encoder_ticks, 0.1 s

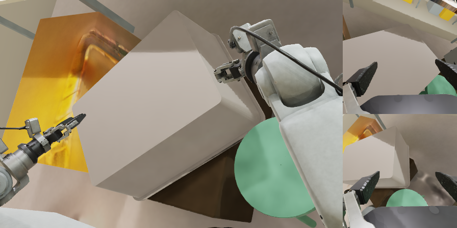R joints -17 22 -26 107 86 -42 -9, 500 -125 -3, 37 64 -67, 62 -71 -34, 100. L joints 134 -49 -78 -133 -82 24 -1, 329 372 -15, 78 -18 -60, 7 -92 38, 100. Camera 198 -528 710, 17 61 -78, 23 -79 -57
1857,2303,1751,3267,3026,1573,1941,100,3572,1488,1163,530,1110,2327,2041,100

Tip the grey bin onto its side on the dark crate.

2018,2342,1562,3221,3070,1572,1926,100,3607,1460,1139,558,1098,2348,2089,100
